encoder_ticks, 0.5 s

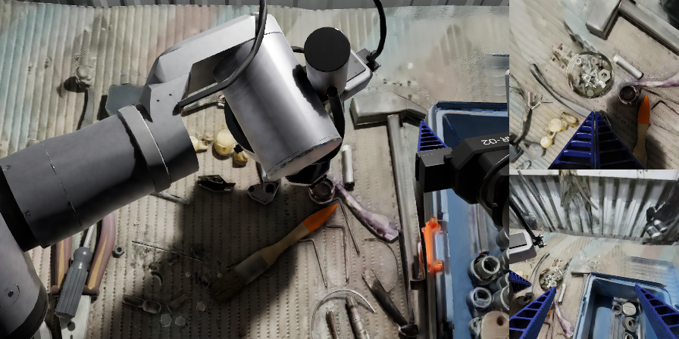R joints -11 -7 -7 -139 -15 88 -93, 437 -217 192, 81 13 -57, 16 -99 -1, 103. L joints -76 19 -62 -67 57 74 79, 462 -36 61, 25 -14 -96, -78 -61 -11, 4. Camera 140 9 831, 36 -1 -93, -2 -100 0
1926,1972,1964,463,1880,3046,985,103,1182,2264,1338,1290,2692,2894,2944,4

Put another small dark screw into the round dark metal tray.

1926,1972,1964,463,1880,3046,985,103,1164,2152,1327,1499,2646,2741,3014,0
